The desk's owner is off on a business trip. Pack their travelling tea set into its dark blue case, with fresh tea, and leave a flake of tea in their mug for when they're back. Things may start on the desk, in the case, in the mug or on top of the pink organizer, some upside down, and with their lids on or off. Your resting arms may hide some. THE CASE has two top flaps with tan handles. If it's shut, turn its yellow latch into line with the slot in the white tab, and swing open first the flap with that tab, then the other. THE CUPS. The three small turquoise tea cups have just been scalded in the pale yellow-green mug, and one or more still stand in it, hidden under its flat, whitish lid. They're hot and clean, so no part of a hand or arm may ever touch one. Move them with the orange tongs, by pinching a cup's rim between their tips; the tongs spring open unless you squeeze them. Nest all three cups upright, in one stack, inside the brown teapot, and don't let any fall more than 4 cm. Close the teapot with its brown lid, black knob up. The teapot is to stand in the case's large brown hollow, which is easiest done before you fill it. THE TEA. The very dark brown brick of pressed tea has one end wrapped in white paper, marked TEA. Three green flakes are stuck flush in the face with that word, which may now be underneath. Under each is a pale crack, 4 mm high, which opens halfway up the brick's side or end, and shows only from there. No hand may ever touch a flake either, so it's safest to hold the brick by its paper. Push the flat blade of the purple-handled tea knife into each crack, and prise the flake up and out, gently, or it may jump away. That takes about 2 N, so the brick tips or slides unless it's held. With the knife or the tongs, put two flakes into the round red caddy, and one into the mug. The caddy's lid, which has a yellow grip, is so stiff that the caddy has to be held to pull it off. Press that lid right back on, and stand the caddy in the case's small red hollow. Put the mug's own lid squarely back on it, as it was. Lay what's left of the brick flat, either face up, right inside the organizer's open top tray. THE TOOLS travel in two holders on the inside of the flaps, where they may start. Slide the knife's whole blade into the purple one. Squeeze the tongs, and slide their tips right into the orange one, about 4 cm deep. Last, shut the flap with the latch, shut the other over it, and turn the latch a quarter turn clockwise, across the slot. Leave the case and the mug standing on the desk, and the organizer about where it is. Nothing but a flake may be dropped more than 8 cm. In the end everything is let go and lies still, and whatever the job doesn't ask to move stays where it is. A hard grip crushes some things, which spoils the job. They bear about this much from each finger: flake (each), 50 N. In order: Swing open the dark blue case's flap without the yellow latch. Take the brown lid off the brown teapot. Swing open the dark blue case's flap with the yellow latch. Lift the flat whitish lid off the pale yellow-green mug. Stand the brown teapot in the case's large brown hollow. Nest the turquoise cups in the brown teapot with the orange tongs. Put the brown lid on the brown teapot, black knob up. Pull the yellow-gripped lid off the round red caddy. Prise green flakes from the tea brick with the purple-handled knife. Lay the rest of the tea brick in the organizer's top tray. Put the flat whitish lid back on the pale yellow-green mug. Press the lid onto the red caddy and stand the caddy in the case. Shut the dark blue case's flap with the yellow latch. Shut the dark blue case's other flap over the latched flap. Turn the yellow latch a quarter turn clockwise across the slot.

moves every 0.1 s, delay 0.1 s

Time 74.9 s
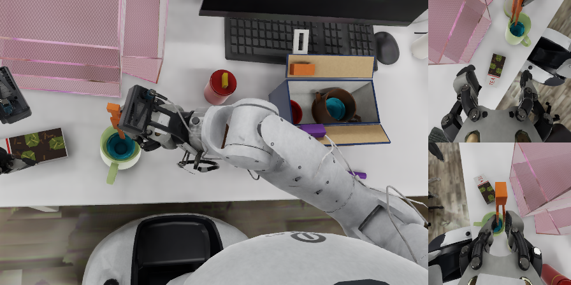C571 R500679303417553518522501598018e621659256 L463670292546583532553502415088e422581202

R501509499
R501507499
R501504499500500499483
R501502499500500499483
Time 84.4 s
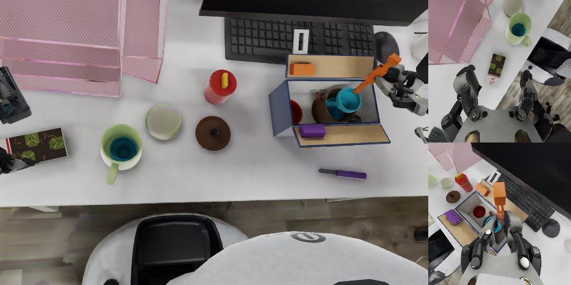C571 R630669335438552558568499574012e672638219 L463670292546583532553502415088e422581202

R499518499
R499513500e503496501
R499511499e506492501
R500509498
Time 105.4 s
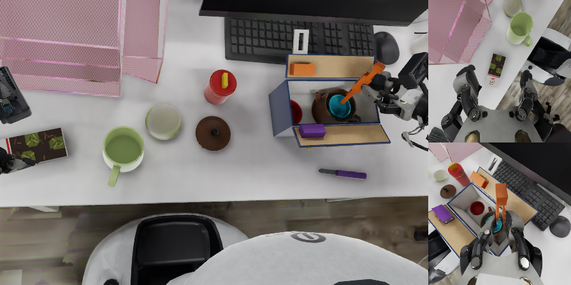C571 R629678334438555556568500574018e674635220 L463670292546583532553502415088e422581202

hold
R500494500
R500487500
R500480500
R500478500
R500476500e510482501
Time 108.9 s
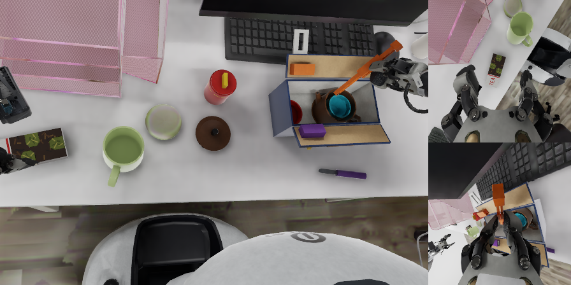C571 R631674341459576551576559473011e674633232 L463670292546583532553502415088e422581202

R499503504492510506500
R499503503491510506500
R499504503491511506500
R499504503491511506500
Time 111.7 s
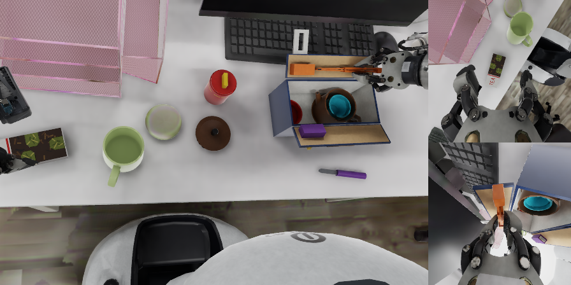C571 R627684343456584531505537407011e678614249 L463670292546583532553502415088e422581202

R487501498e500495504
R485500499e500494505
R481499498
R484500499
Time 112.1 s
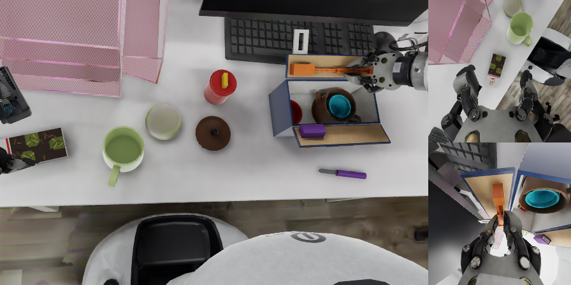C571 R622685342456584531505537407011e678613250 L463670292546583532553502415088e422581202

R486500498
R488500498
R493501499
R493501499
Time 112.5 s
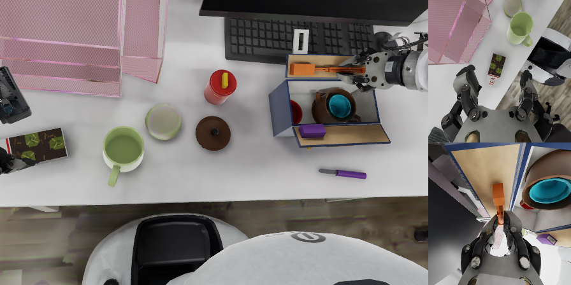C571 R618684342456584531505537407011e677613251 L463670292546583532553502415088e422581202

R492501499e500494504
R491501498e500493504
R492499499
R494499499
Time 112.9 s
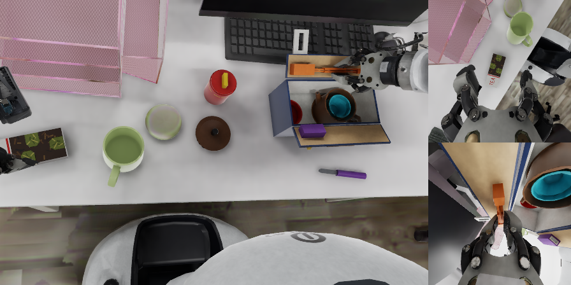C571 R615685342455584531505537407011e677612252 L463670292546583532553502415088e422581202

R496500499
R498500500
hold
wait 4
R500500500500500501518
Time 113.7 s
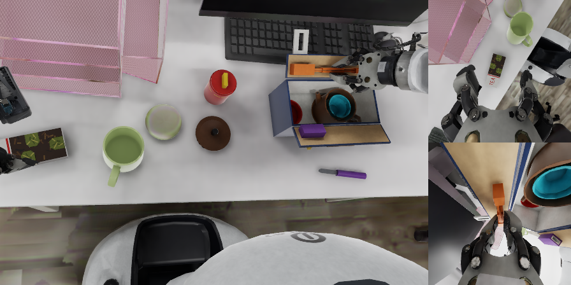C571 R614685342455584531506537407011e677612253 L463670292546583532553502415088e422581202

R500500500500500501518
R500500500500500500512
hold
hold
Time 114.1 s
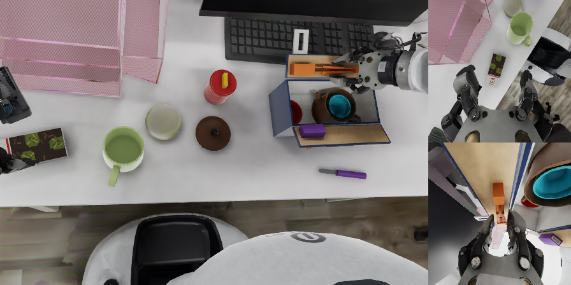C571 R614685342455584531505537407028e677612252 L463670292546583532553502415088e422581202

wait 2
R500489494
R500478489
R497473487503496499500
R492475486505492498500
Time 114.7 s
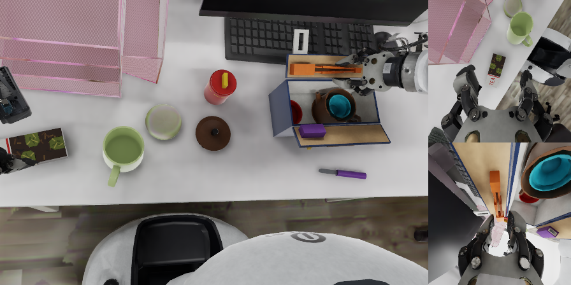C571 R613680338455584530506537407028e678610250 L463670292546583532553502415088e422581202

R485485487507487497500
R481494490509484497500
R479500489508484497500
R479502489507484497500
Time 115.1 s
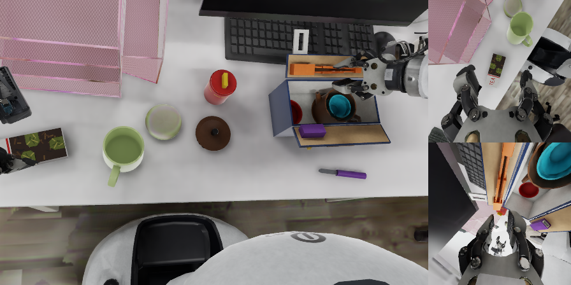C571 R607674334452582531525547415028e680608248 L463670292546583532553502415088e422581202

R478502488507483497500
R479502489507483496500
R480502490507483496500
R479501490507483497500e497496509
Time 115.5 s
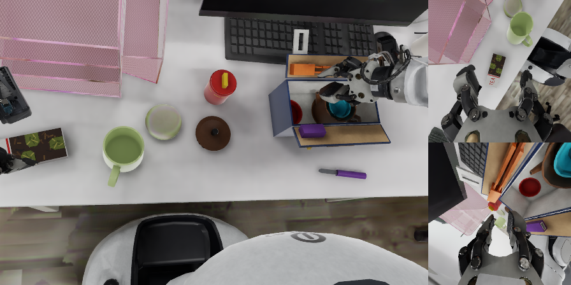C571 R599675329450582528547553429028e679609249 L463670292546583532553502415088e422581202

R479502490507483497500e497495510
R480502491507483496500
R480502491506483495506
R479503490506483495506
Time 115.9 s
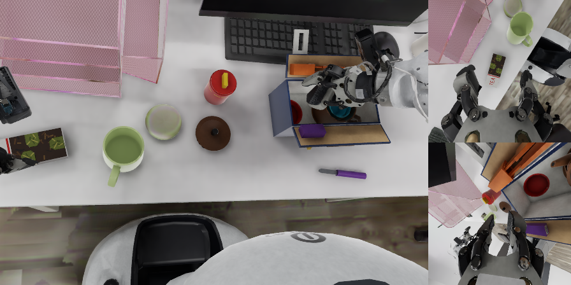C571 R592677325448582523566556449029e677608253 L463670292546583532553502415088e422581202

R479504490507483495505
R480505490507483495500
R480505490506483495500
R480506490506483494500
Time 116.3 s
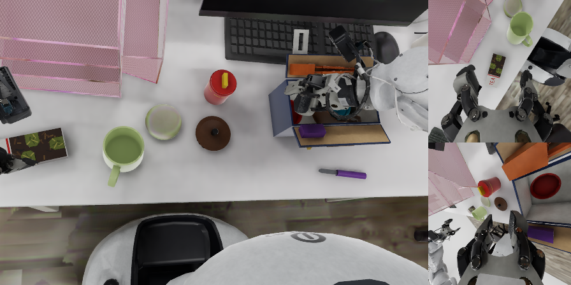C571 R584679321449584518580554473035e674608259 L463670292546583532553502415088e422581202

R479507491507484494500
R479507490507484494500
R480509489506484493506
R480510490507484492506
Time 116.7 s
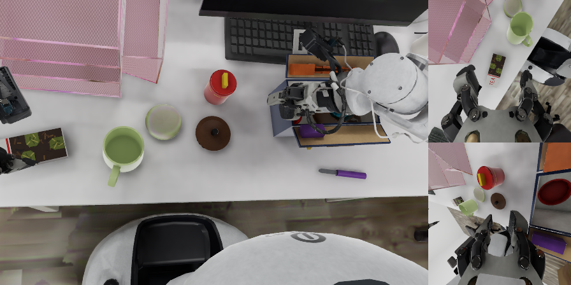C571 R576682317453587515588548498036e670608265 L463670292546583532553502415088e422581202

R480511490508484492506
R479511490508485491500
R480513490508486491500
R480514490508486491500
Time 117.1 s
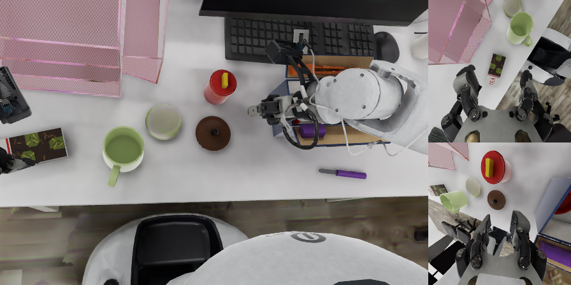C571 R569687313461591516591535522043e663608273 L463670292546583532553502415088e422581202

R483516490508487490500
R483515491509488491500
R485515493509491492500
R487513494507493493500
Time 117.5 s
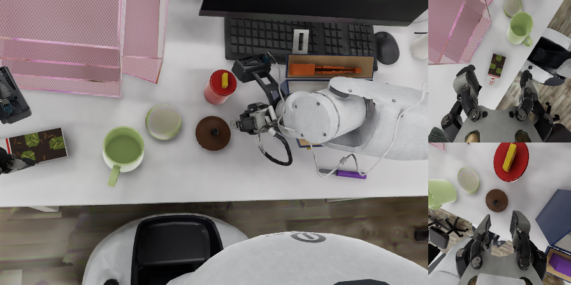C571 R562693310470593522589519541043e654608280 L463670292546583532553502415088e422581202

R490510494505494495500
R493509496504496496500
R495508498504497496500e486496509
R495507498504497497500e486495508
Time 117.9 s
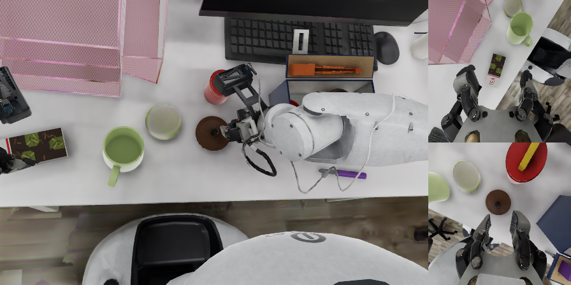C571 R558697308475593527587509549043e647609284 L463670292546583532553502415088e422581202

R497506499504498497500
R497505499503498497500
R496505499503498497500
R496506499503498497500
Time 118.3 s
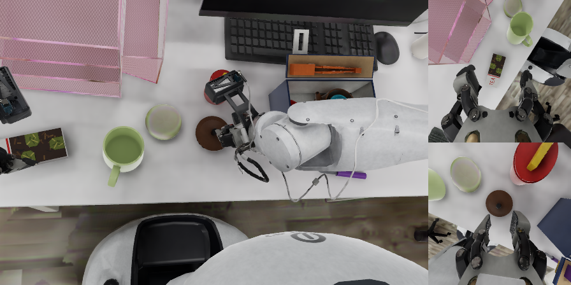C571 R557699308478593531585503552043e643608287 L463670292546583532553502415088e422581202

R497505499
R499502499
hold
hold
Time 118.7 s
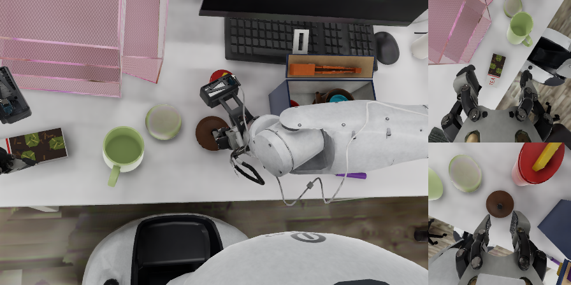C571 R556701307479592532585500553043e640609288 L463670292546583532553502415088e422581202

hold
R498509503
R495517504
R497514501
R498512501
R498512502
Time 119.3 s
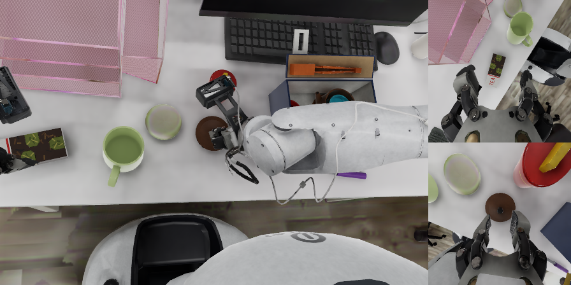C571 R555705309479592532585500553043e639611288 L463670292546583532553502415088e422581202

R498513502
R498509501
R499507501
R499507501
